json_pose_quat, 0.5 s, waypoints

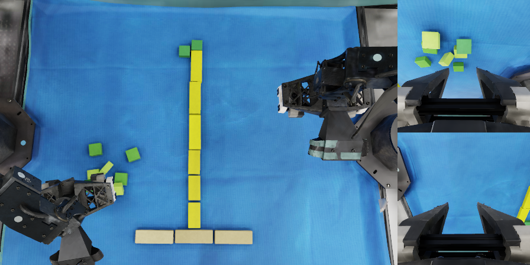R 41 -220 164, 0 -1 -100, 0 100 -1, 47. L -93 235 72, 39 8 -92, -16 99 2, 46. Camera -158 8 801, 23 -2 -97, 0 -100 2
{"right": {"position": [0.041, -0.220, 0.164], "rotation": [0.002, 0.002, 1.000, -0.006], "gripper": 0.047}, "left": {"position": [-0.093, 0.235, 0.072], "rotation": [0.204, -0.075, 0.976, 0.025], "gripper": 0.046}}

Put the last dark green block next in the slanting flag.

{"right": {"position": [0.041, -0.220, 0.165], "gripper": 0.048}, "left": {"position": [-0.130, 0.233, 0.071], "rotation": [0.252, -0.064, 0.965, 0.025], "gripper": 0.047}}
